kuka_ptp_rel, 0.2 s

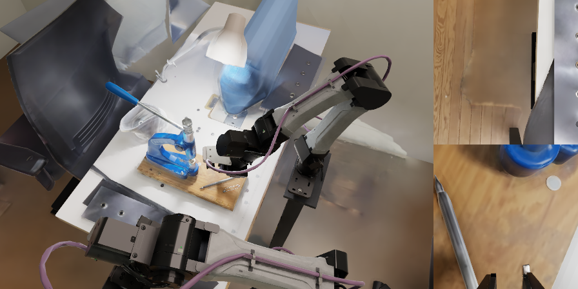R joints 36 70 30 -23 14 4, 241 -108 76, 50 6 -86, 42 -89 18, 13. L joints 13 73 91 -79 5 10, 270 278 323, 49 2 -87, 3 -100 0, 90. Camera 53 369 977, 22 -51 -83, -92 -39 0

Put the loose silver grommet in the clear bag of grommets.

R: PTP_REL {A1 -0.72, A2 -5.18, A3 -3.99, A4 0.91, A5 6.12, A6 9.86}
R: GRIP(14.1)
